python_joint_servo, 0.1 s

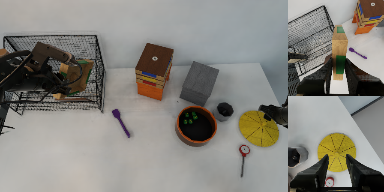R joints -32 89 -55 0 37 -1, 300 -476 112, 31 -19 -93, -51 -86 0, 40. L joints 0 83 -90 -16 69 32, 364 236 318, 52 -21 -83, -49 -86 -9, 24. Camera 25 15 792, 50 -3 -87, -5 -100 0
right.servo_j([-0.555, 1.554, -0.952, 0.003, 0.651, -0.021])
right.gripper.move(0.040)
left.servo_j([-0.008, 1.441, -1.577, -0.271, 1.208, 0.551])
left.gripper.move(0.024)

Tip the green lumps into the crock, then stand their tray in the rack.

left.servo_j([0.091, 1.413, -1.554, -0.155, 1.164, 0.987])
left.gripper.move(0.000)
